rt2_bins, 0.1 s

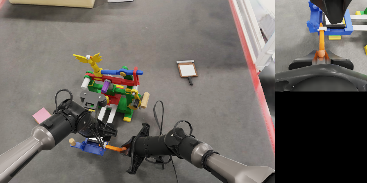R 275 20 75, 18 72 -67, 97 -24 0, 15. L 326 115 109, 25 -6 -97, 25 97 0, 80. Camera 22 -23 795, 56 0 -83, 1 -100 0

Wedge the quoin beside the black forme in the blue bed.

0 128 128 128 128 128 128 255 130 127 124 128 128 129 16
